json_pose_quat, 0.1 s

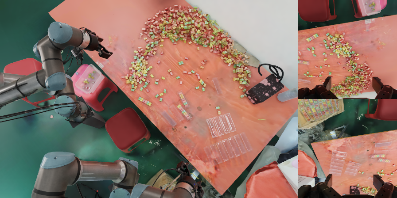R 377 -368 421, 47 0 -88, 1 100 1, 88. L 380 368 427, 47 2 -88, 0 100 2, 87. Camera 284 -157 1329, 13 19 -97, 83 -56 0
{"right": {"position": [0.377, -0.368, 0.421], "rotation": [0.242, 0.005, 0.970, 0.001], "gripper": 0.088}, "left": {"position": [0.380, 0.368, 0.427], "rotation": [0.242, 0.002, 0.970, 0.010], "gripper": 0.087}}

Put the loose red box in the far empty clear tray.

{"left": {"position": [0.383, 0.362, 0.419], "rotation": [0.237, -0.018, 0.971, 0.011], "gripper": 0.088}}
